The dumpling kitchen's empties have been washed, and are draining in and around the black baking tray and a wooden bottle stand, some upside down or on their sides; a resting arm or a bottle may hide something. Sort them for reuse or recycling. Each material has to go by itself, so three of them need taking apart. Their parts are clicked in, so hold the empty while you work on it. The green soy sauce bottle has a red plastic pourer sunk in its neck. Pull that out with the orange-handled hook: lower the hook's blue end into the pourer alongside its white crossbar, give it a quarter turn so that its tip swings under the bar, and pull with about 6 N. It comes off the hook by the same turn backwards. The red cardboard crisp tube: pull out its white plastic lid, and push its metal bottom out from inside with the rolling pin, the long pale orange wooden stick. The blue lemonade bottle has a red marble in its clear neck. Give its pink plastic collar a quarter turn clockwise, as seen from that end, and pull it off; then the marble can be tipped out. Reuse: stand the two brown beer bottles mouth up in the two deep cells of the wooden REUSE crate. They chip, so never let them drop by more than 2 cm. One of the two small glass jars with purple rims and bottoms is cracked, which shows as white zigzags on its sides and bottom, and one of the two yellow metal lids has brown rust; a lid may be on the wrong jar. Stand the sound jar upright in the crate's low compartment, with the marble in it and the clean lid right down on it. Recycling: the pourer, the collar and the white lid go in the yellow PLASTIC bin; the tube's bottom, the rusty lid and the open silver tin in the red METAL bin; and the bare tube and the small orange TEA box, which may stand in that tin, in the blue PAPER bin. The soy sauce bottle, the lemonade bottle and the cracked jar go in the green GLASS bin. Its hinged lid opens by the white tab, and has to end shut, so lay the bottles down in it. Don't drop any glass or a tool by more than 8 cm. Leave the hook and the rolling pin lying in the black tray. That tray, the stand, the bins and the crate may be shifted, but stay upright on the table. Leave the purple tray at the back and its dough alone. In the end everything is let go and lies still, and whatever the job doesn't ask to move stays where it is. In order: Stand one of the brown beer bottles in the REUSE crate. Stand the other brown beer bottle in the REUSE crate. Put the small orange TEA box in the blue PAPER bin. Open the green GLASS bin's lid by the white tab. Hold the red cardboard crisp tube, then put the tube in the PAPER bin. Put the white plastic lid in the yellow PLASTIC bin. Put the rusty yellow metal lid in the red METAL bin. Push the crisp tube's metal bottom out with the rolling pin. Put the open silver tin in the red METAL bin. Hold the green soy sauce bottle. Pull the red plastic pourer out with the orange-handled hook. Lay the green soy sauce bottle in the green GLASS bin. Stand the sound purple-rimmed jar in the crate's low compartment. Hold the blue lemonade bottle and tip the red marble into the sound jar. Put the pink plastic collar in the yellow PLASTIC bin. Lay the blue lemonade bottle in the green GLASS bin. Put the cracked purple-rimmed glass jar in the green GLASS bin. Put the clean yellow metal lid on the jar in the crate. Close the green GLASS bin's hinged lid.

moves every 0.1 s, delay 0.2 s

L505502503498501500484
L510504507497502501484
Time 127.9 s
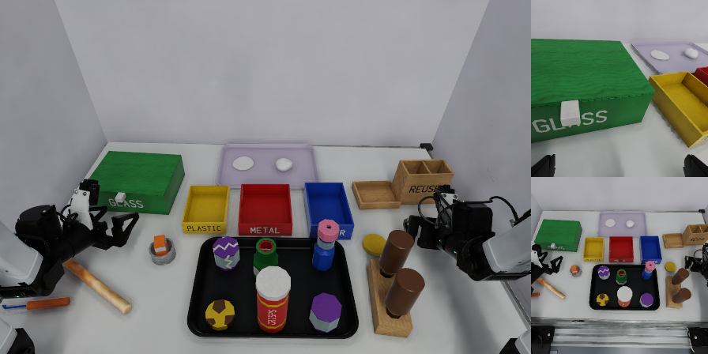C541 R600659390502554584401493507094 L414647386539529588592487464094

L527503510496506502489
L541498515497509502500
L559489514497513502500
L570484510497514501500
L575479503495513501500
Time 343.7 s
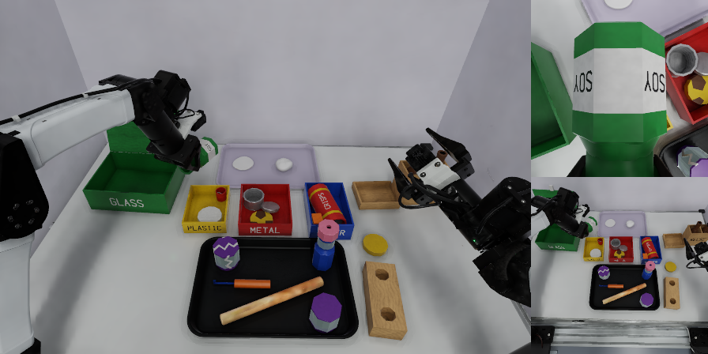C541 R567588376461478589430570487077 L452625406520591537590498456043

R506520507495503499500 L438530545501490495490
R506520507495503499500 L453538532498492496490
R506520507495503499500 L467544522496494497490
R506520507495503499500 L487537512497497498490
R506520507495503499500 L499532506
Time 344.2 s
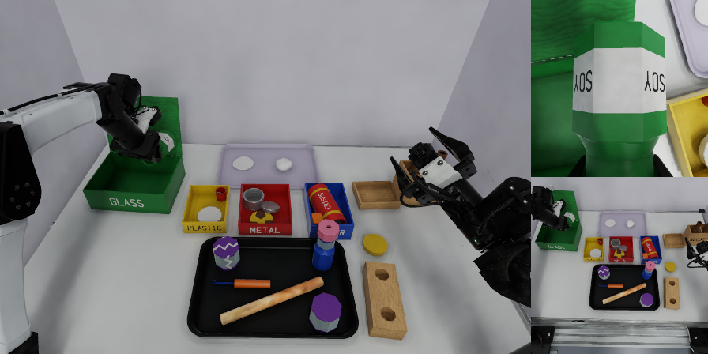C541 R567588376462477590429570488077 L425634421514590542596497473043

R505519507495503499500 L504524502
R505516505496503500500 L504522500
R503509502 L504517501
R502502500 L504514501
L504514501
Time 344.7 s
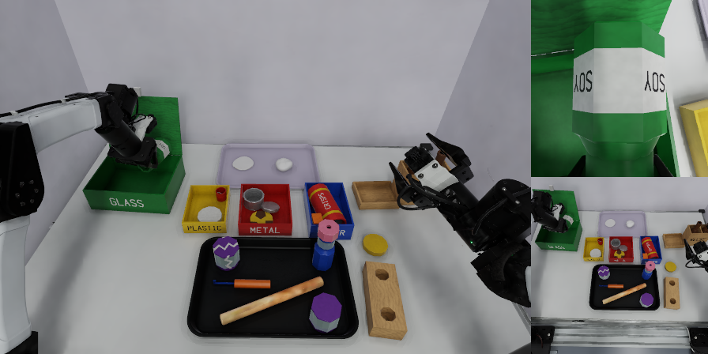C541 R568593378464482591430570486077 L422640423513590541597497475043

R500498500 L504515500
L504514499
L503511499
L501508500
L500504500
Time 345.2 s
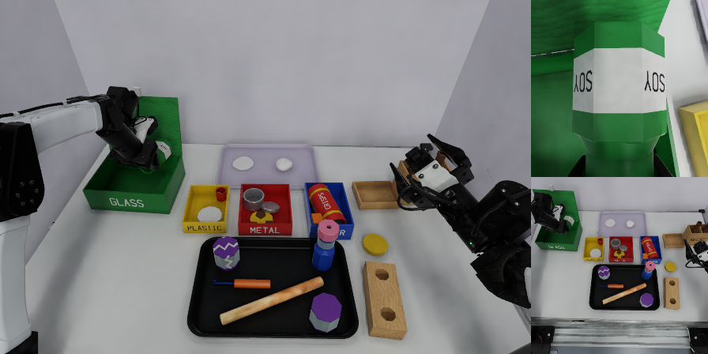C541 R569593378465481592429570487077 L422642423515590541597496474043

hold
hold
hold
hold
L500502501
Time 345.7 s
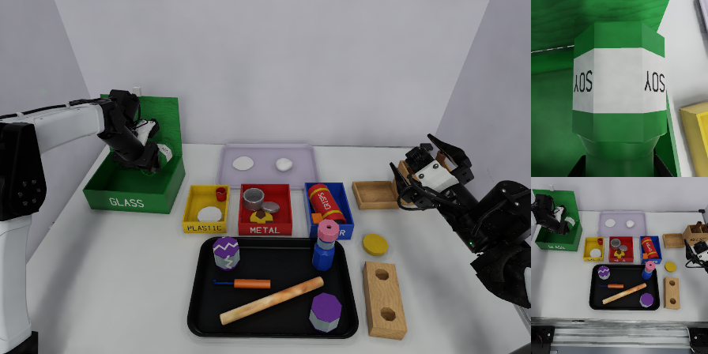C541 R569593378465481592429569487077 L423644423515590540596495474043

L501504504502499500490
L501513505
L501523506503499500490
L499529504
L499533504501499500490
L499528503
L499521504501499500490
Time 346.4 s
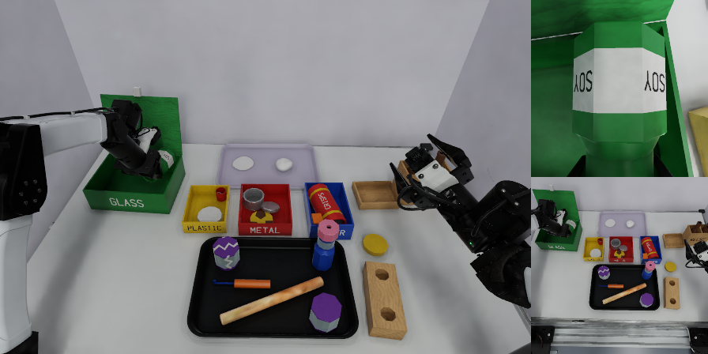C541 R569593378465481592429569487077 L423651423516590541596495474043

L499515502501499500490
L499510502500499501490
L499507502
L499504501
L498502501
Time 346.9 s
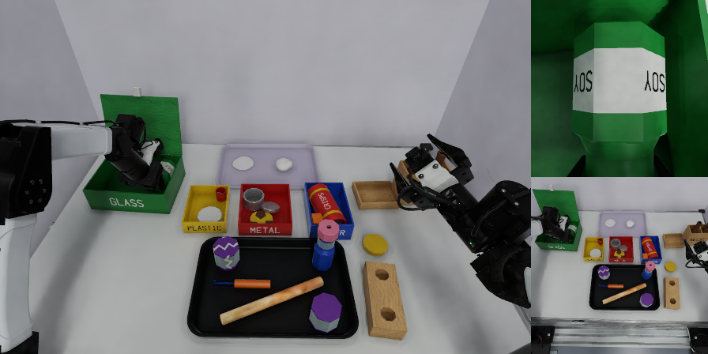C541 R569593378465481592429569487077 L423659423516590540596495474043

L498501502
L498501502
L498501501
L498500501
L498500501
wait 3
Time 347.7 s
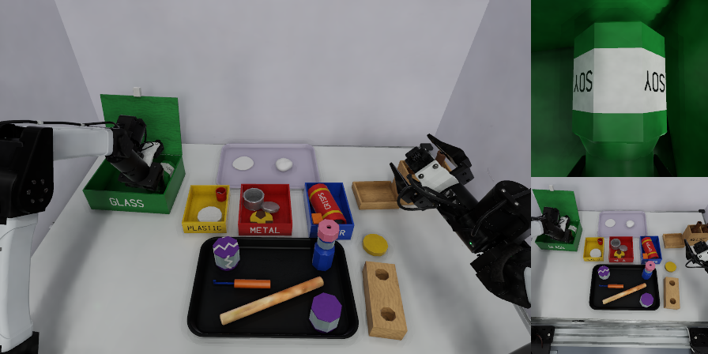C541 R569593378465481592429569487077 L423660423515591539597495475043

hold
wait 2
L501499501500500499520
L500499501500500499520
L501499501500500499519
L501500498
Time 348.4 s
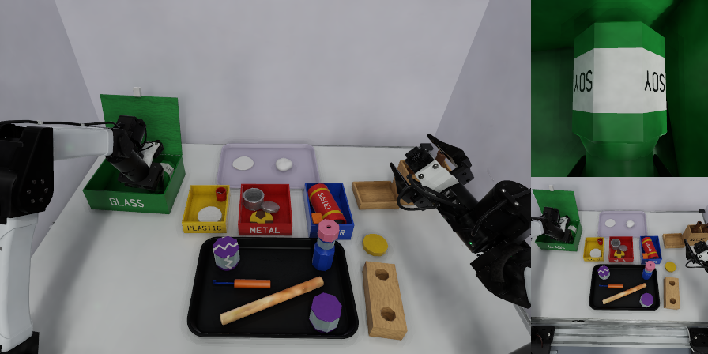C541 R569593378465481592429569487077 L422660423514590540597496475052

L501501496
L500501496
L501501496
L501502495
L500502495
L498495490496500501500
L497488486495501501500
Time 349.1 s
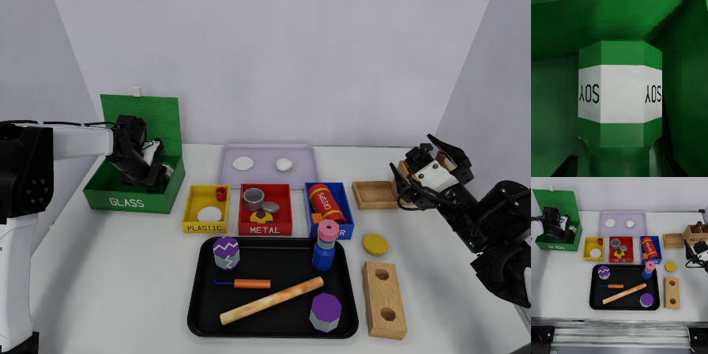C541 R569593378465481592429569487077 L423660424515590541597495475061

L496475482496500501500
L495460482497500501500
L504444479501501500500
L513434476504502500500
L533439470509505500525
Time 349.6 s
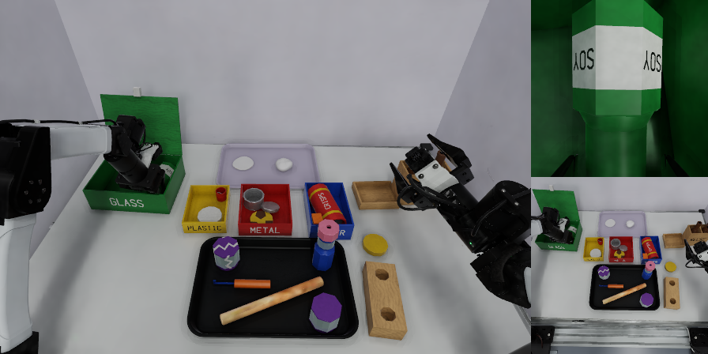C541 R569593378465481592429569487077 L422658418514593534597494475061

L551451463511509501525
L564473454512513502516
L568488453514514503500
L567496456517514502500
L566495459521514500500
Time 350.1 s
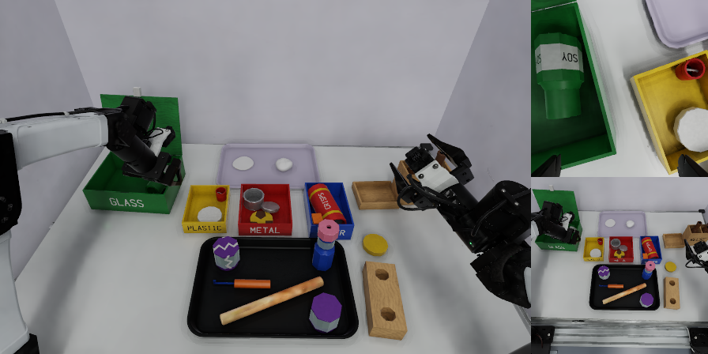C541 R569593378465481592429569487077 L439639405520589541593496463086

L567491460524514497500
L568488460525514494500
L568486458525513490500
L568485456525513488500
L566486453522512485500
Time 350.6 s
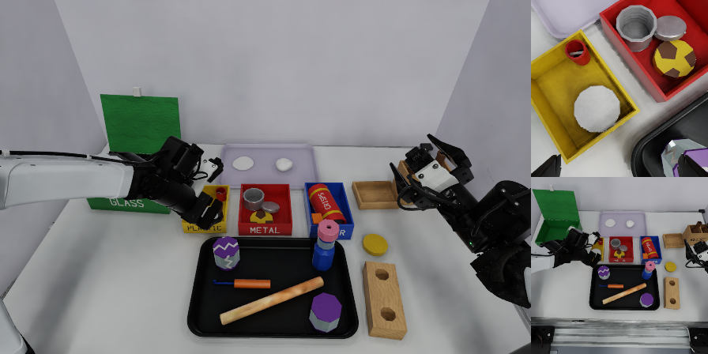C541 R569593378465481592429569487077 L468642383532582548580505440086

L566485451520512483500
L565483450517511481500
L564483448515511480500
L565481447511510479500
L566484446508510479500
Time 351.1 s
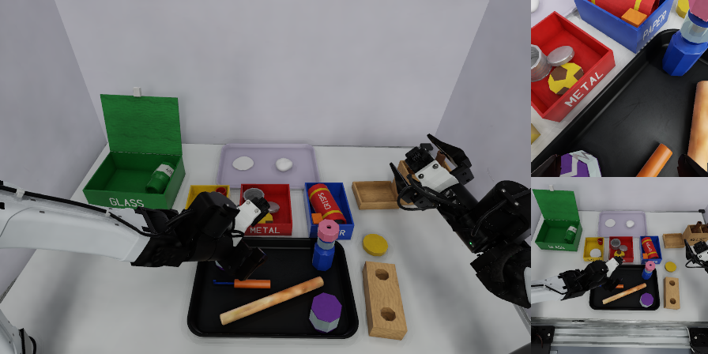C541 R569593378465481592429569487077 L495643358554567551563507423086

L561493448504509482500
L557496452502508484500
L550498465501506486500
L546498476501504488500
L528504492502501492500
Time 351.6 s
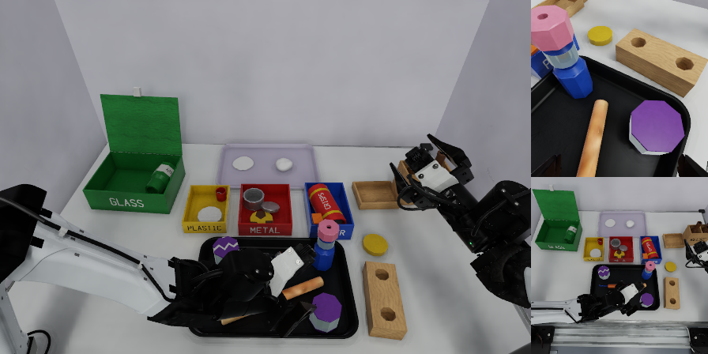C541 R569593378465481592429569487077 L518645334573555540547502412086

L514511503502499497500
L505506507502498497500
L504499508502498497500
L504492508503498495500
L504491507503498495500
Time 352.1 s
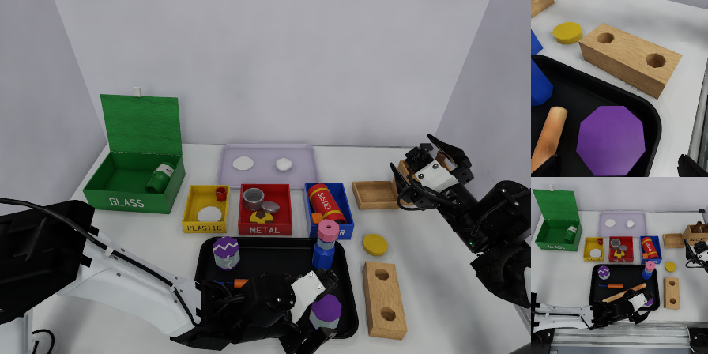C541 R569593378465481592429569487077 L526651328576554536543500410086

L504491508503498496500
L503493507503498496500
L502494507502498497500
L501496507502498498500
L500498505
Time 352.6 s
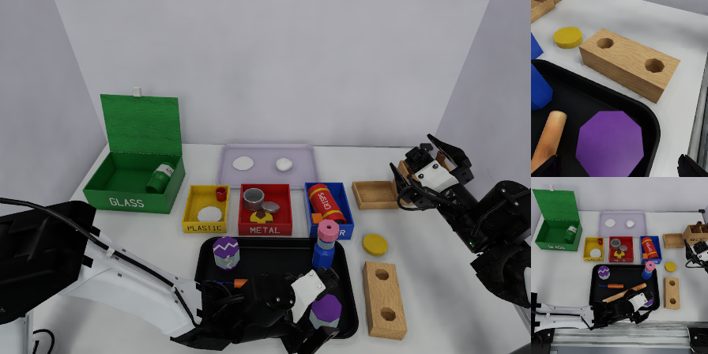C541 R569593378465481592429570487077 L527650328577552537543499410086

L499500503
hold
hold
hold
hold
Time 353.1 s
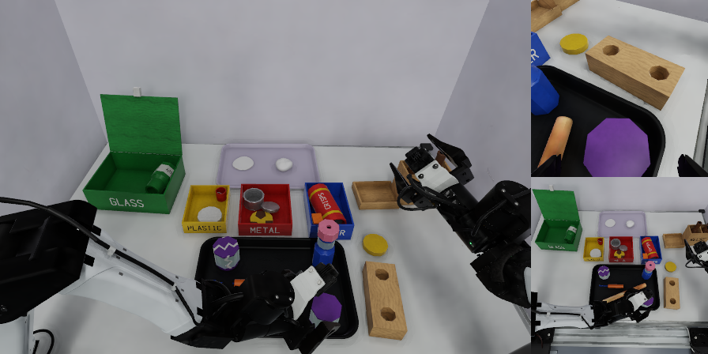C541 R569593378465481592429570487077 L527649330577550539545500411086

L504505503500501499500
L508510507501501498500
L512519510
L515524510501502499500
L514517507
L512510503500502498500
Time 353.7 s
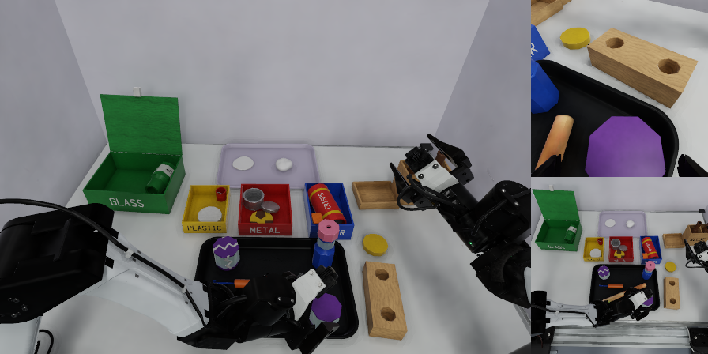C541 R569593378465481592429570487077 L528655332576551540546502411086

L510500498499502497500
L509494495499501497500
L507495495
L505496494
L505497494498502498500
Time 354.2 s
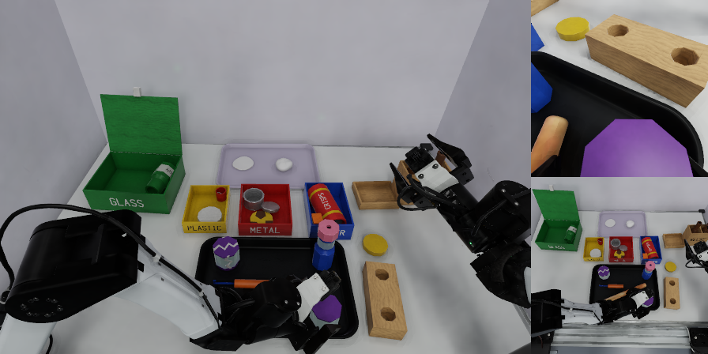C541 R569593378465481592429570487077 L530660334576551541546503411086

L505497494498502499500
L505497494498502499460
L505497493498502499460
L503498494498502499460
L501500496499501499460
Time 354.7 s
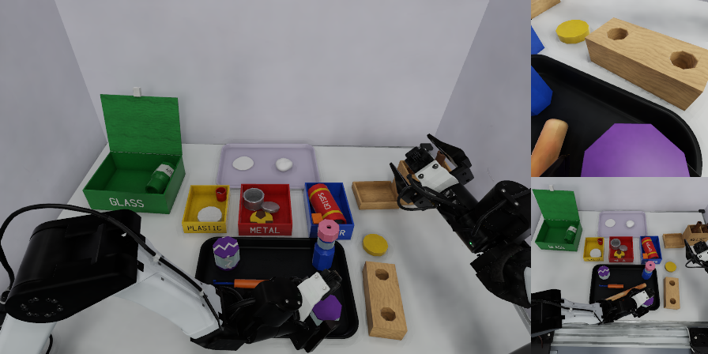C541 R569593378465481592429570487077 L531660334576550541546502411064

L501499498499500499460
L501499498499500500460
L500501498
L499502498499500501490
L498495498499501502490
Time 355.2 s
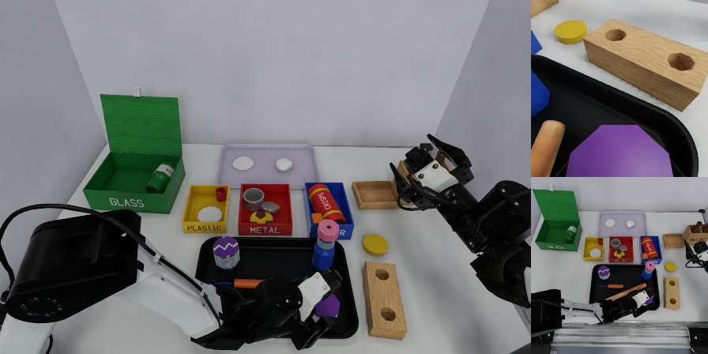C541 R569593378465481592429570487077 L531659334577550540546501411056

L496487497499501503490
L498479498500501501490
L500472498500501499490
L501473499
L503473500501500496490
L504474501502500496490
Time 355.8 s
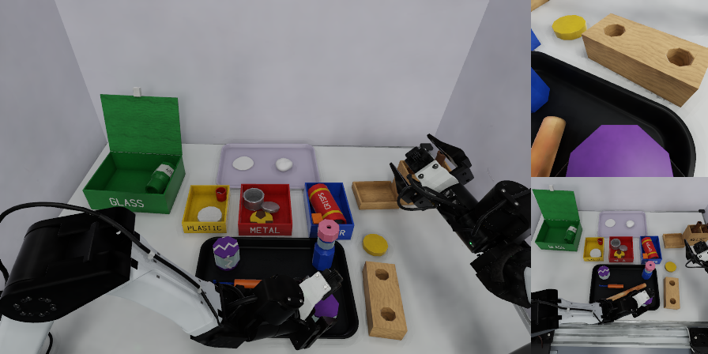C541 R569593378465481592429570487077 L530659334575554539545502411056

L505475501502499495490
L505474501502499495490
L505474501502500494490
L505475502502500495490
L504481503501499496490
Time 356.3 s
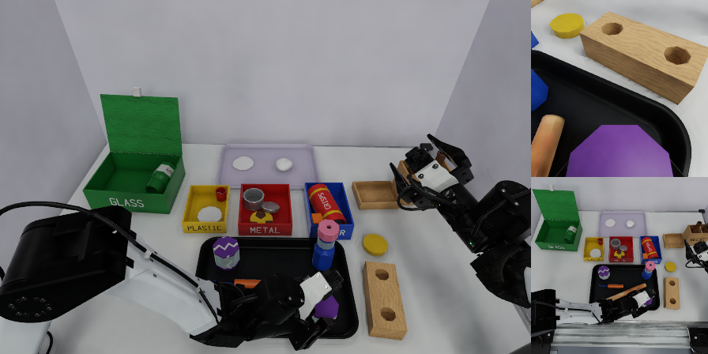C541 R569593378465481592429570487077 L530658333575554538544501410056

L502491502
L499501502
L497507501
L497507501
L497507501
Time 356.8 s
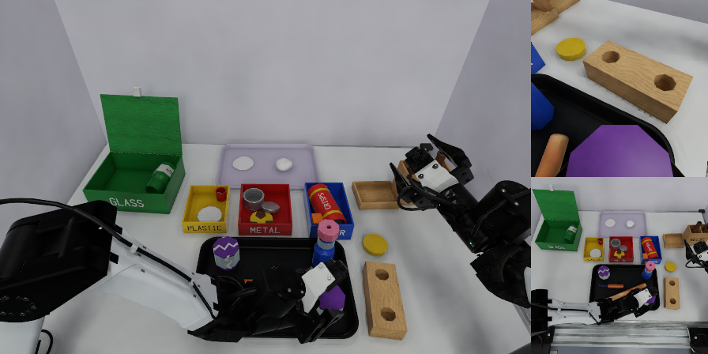C541 R569593378465481592429570487077 L532651333578550538544500410056

L497507501
L497506500
L498506500
L498506500
L498506500
L498506500
L498505499
L498505499
L498505499
L498505500
L498505500
L498505499
R490499497500494503509 L499497500500500500490
R481498495499489507509 L500488501500499499490
R466504489495480513506 L494472501499496489490
R454507482492473518500 L488456499499493479490
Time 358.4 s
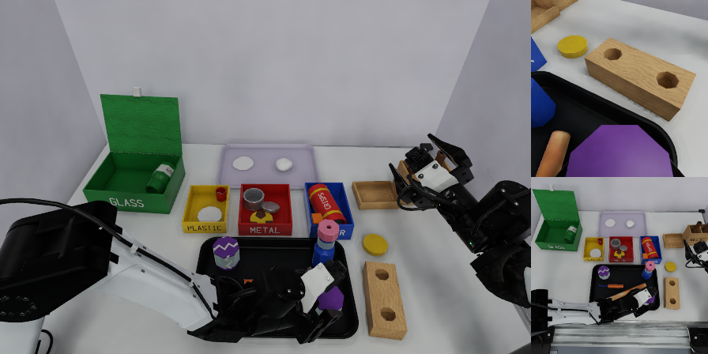C541 R568593378464482592429569486082 L531652333577550539545500411056

R442509482484469526500 L470451515494488471490
R437512484477468532500 L460444531489485464490
R435513487470470535500 L459448553482482463490
R437508490468473536500 L459456570476480466490
R439500488471475534500 L471455577469481465490
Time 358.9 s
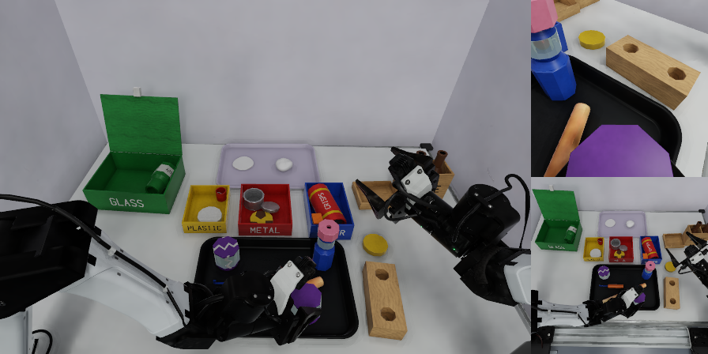C541 R550600374441488580426547452085 L519650336578544544554487417056

R440496486474476532500 L479453573465484463490
R446493490482480525500 L491449561462489460490
R452490495490484518500 L500444554462492458490
R466488501496491512500 L512431543464497455490
R477488504500495507500 L517427534465500454490
